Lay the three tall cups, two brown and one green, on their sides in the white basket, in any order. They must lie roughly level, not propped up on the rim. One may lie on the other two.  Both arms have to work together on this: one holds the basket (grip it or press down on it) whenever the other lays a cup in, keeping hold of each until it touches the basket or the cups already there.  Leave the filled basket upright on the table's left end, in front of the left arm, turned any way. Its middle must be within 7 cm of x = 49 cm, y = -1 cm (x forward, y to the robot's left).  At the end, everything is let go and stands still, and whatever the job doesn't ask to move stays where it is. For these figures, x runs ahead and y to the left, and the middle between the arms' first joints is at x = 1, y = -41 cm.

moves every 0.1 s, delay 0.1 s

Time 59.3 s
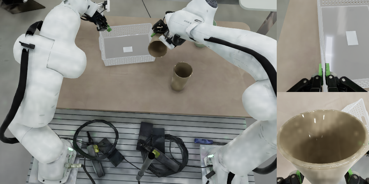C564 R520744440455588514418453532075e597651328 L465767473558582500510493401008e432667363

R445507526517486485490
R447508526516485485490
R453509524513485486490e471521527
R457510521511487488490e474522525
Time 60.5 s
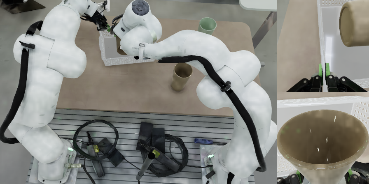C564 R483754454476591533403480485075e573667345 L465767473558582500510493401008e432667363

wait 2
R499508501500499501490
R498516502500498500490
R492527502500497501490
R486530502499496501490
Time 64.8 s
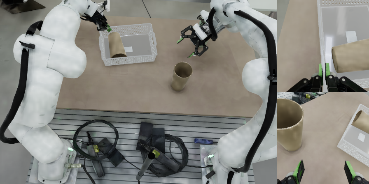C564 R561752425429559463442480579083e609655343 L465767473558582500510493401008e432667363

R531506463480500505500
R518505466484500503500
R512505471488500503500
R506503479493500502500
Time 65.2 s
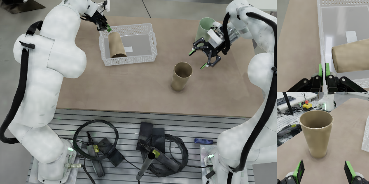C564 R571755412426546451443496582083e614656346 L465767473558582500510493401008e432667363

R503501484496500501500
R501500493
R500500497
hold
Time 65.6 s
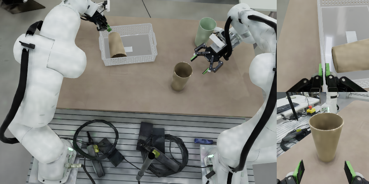C564 R572755406425542449443500582083e614656345 L465767473558582500510493401008e432667363

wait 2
R490506497
R481511492
R468518485
R465519481
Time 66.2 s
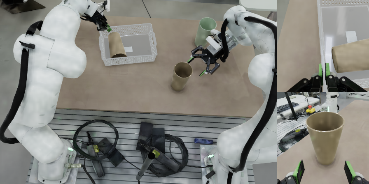C564 R565760403426542448443501582083e613656344 L465767473558582500510493401008e432667363

R467518480
R470516481
R479511487
R485507491
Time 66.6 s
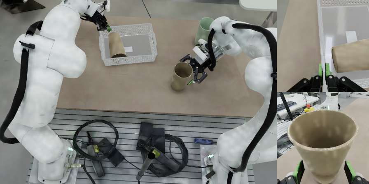C564 R553767394426542448443501582083e610655343 L465767473558582500510493401008e432667363

R493502497500500500460
R497500499500500500460
R499499501500500500460
R500500501500500500460
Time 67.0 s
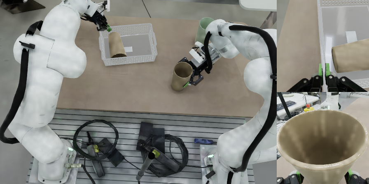C564 R551767393426542448443501582075e609655342 L465767473558582500510493401008e432667363

R500500501500500500460
R500500501500500500460
R499492503503500499490
R498485506507500498490
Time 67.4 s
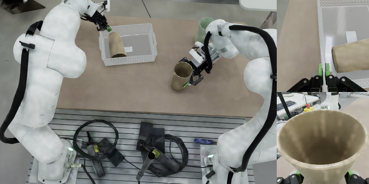C564 R551767394426543449443500582075e609654340 L465767473558582500510493401008e432667363

R495479509512498496490
R493480511515497495490
R490482516518496493490
R490481520521495492490
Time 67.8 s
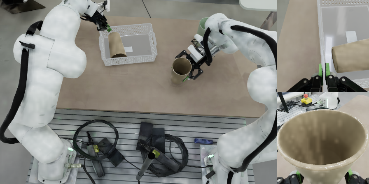C564 R549758400431559457439485578075e608650331 L465767473558582500510493401008e432667363

R488480523523494490490
R486482525523493489490
R485485526523491488490
R484487528522491487490
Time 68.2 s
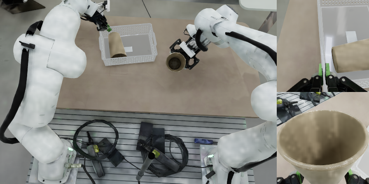C564 R543750411446581475427470561075e606648321 L465767473558582500510493401008e432667363

R482488530521490486490
R481490531520489485490
R479493533519489484490
R478495535518489484490
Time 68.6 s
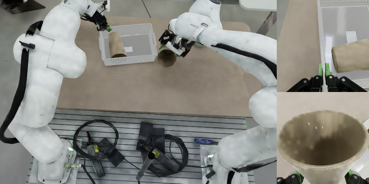C564 R534746424467594496412471538075e603648322 L465767473558582500510493401008e432667363

R475498536517489483490
R474499538516489482490
R471503541515488481490
R468506543515488480490
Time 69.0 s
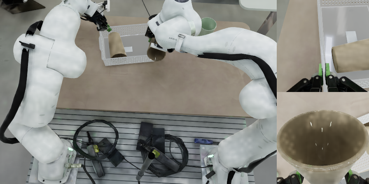C564 R523745439491598517402489514075e596653333 L465767473558582500510493401008e432667363

R468510540512489481490
R469512536510491483490
R477510530507493486490
R481509524506494488490
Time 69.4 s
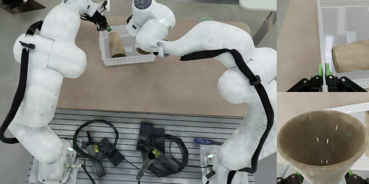C564 R510751454512594533401513499075e585662347 L465767473558582500510493401008e432667363

R487506515504496492490
R491504511503497495490
R497501505
hold
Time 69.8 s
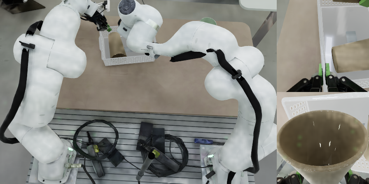C564 R506753458517591537402521495075e579668351 L465767473558582500510493401008e432667363

hold
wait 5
R500508501
R500515503
R499526504
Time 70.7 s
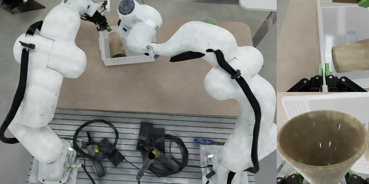C564 R506756458518591537402521495075e578669352 L465767473558582500510493401008e432667363

R499530504500500500490
R499532502
R499531502
R500526502
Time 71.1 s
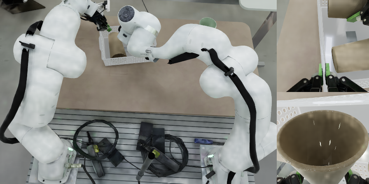C564 R506769459518591536402521495075e577673355 L465767473558582500510493401008e432667363

R500522501
R500514501
R499510501
R499505501
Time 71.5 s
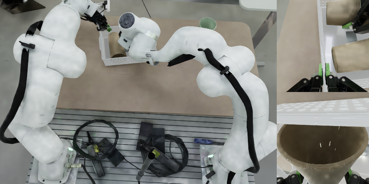C564 R506775459518591537402521495075e575675357 L465767473558582500510493401008e432667363

R499505501
R499505501
R499505501
R499505501
R499505501
R499505501
R499505501
R499504501500500500514
R499502501500500500508
R499500501500500500508
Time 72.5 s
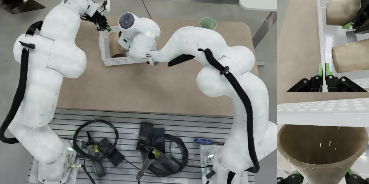C564 R506775459518591537402521495080e575675357 L465767473558582500510493401008e432667363

R499498501
R498488500500501502500
R496481498500503503500
R499468495501507507500
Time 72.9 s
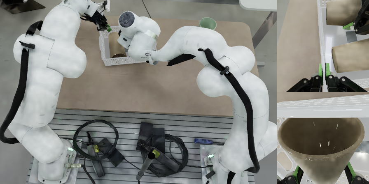C564 R505771460517592537402519497083e577672355 L465767473558582500510493401008e432667363

R502462493501510510500
R514455492501514515500
R523453492500517518500
R536456492499518520500
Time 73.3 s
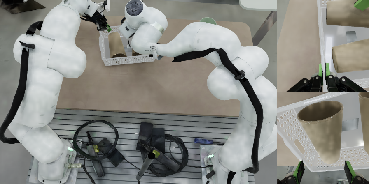C564 R510751458505593536402498519083e585663347 L465767473558582500510493401008e432667363

R542460492498519521500
R550466493498518522500
R553470493497518522500
R557476494495517521500
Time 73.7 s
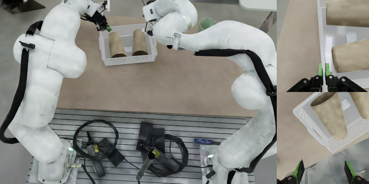C564 R531735456485593533417470547083e598652333 L465767473558582500510493401008e432667363

R558479496493516521500
R559484499492515521500
R561488499492514521500
R562492499491513521500
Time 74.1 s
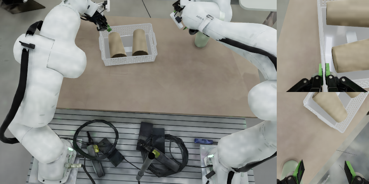C564 R557727456464589529444455570083e606648323 L465767473558582500510493401008e432667363

R562495500490513521500
R562501502488512521500
R561505503487511521500
R559512506485510522500
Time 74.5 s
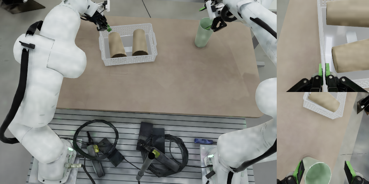C564 R584727456443579523475457587083e613649326 L465767473558582500510493401008e432667363

R559515507484509522500
R552523509483507521500
R547528509483506521500
R533534510483505520500
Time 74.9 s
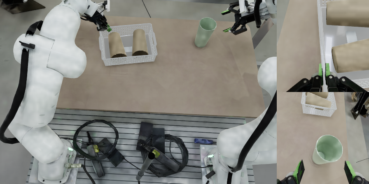C564 R608736459422562513498477597083e621656342 L465767473558582500510493401008e432667363

R526536510485503518500
R512534509488501514500
R504531507490501511500
R497522505493501507500
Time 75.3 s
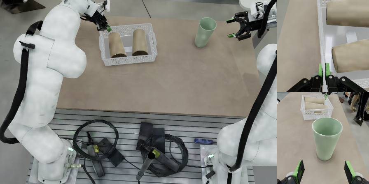C564 R614751462411545506505497600083e628668359 L465767473558582500510493401008e432667363

R496515503496500504500
R498505501
R500501501
R501500500
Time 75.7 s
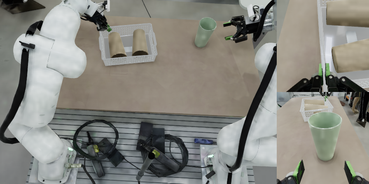C564 R613755463409542504505500600083e630672363 L465767473558582500510493401008e432667363

hold
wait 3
R490506502
R479510504
R465517505
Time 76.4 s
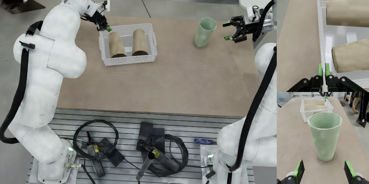C564 R609756463409542504505501600083e629672363 L465767473558582500510493401008e432667363

R459520505
R462519503
R466516503
R477510502
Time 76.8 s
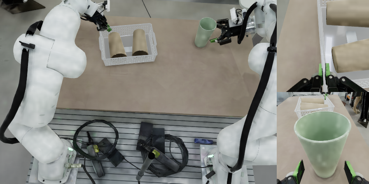C564 R593764464409542504504501600083e624672364 L465767473558582500510493401008e432667363

R484508501
R494504501501501500460
R499501500501500500460
R500500500500500500460
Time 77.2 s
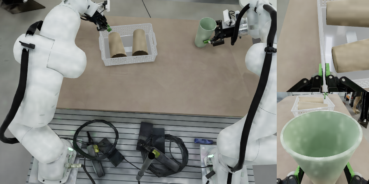C564 R589766465409542504505500600078e622672365 L465767473558582500510493401008e432667363

R500500500500500500460
R500500500500500500460
R500500500500500500460
R495492499503499498490
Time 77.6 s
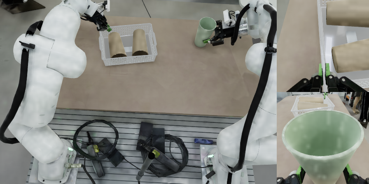C564 R589766465409542504505500600075e622671364 L465767473558582500510493401008e432667363

R490485499506498496490
R479480497511497492490
R473481496514496490490
R465483494517495488490
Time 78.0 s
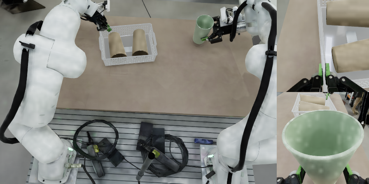C564 R581759464413549507500485599075e617665357 L465767473558582500510493401008e432667363

R461481495519493486490
R456482494520492484490
R454483495521491483490
R454487495520490483490
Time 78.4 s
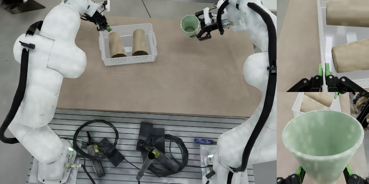C564 R562750462424564515480457588075e609656345 L465767473558582500510493401008e432667363

R454488495519489482490
R454490496518488481490
R453491496517487481490
R453494496515487481490
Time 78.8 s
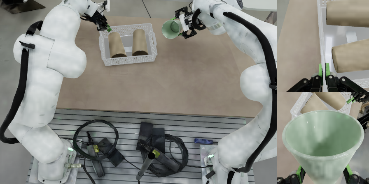C564 R541745460440577522451443566075e603653338 L465767473558582500510493401008e432667363

R454495497514487481490
R452497498513486480490
R451499499513485479490
R452503500512484479490
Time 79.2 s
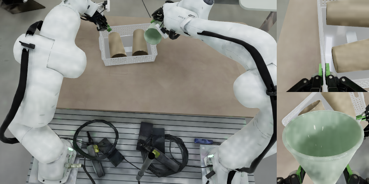C564 R523744457455586526426448543075e596654337 L465767473558582500510493401008e432667363

R453504500510484479490
R456508501508485479490
R458509502508484478490
R464511502507485480490
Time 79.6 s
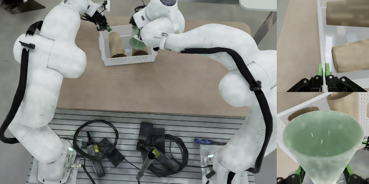C564 R500747455478592532404474510075e585660342 L465767473558582500510493401008e432667363

R471510502505487482490
R482507504503488486490
R486505503502490488490
R492504502502493492490
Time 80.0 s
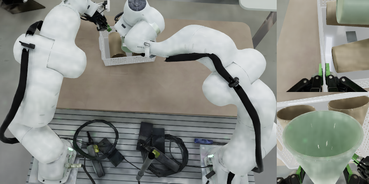C564 R491751455492594534401495491075e576666346 L465767473558582500510493401008e432667363

R493503501501496494490
R497501502501498497490
R500499503
hold
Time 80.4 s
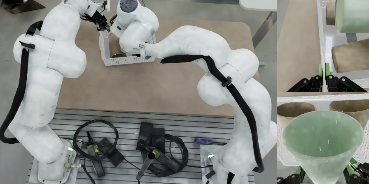C564 R489752455496594535401500487075e574668348 L465767473558582500510493401008e432667363

hold
hold
R501507501
R501515501
R500521501
